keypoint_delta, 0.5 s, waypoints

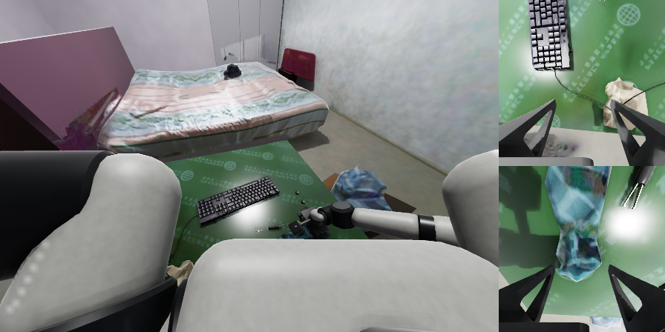R 254 659 262, 1 100 -1, -35 1 94, 88. L -301 541 223, 41 90 16, 35 0 -94, 89. Base. Camera 695, -1 71 71, 100 1 0

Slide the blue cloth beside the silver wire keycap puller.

R500516498501498494498500502 L500500500501500496499500505 B500500500
